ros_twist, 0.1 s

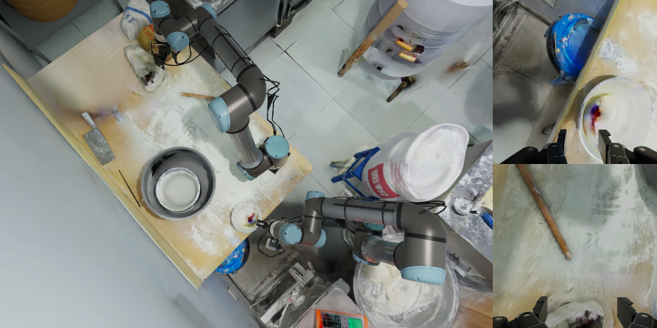R -4 -932 256, 22 0 -97, 97 0 22, 78. L 325 -97 122, 8 -28 -96, 30 -91 29, 39. Camera 358 -181 1541, -15 -11 -98, -61 79 0

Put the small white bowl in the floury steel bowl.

right_twist: {linear: {x: -0.053, y: -0.059, z: 0.002}, angular: {x: -0.01, y: -0.01, z: -0.04}}
right_gripper: {position: 0.088}
left_twist: {linear: {x: 0.000, y: 0.000, z: 0.000}, angular: {x: 0.00, y: 0.00, z: 0.00}}
left_gripper: {position: 0.038}
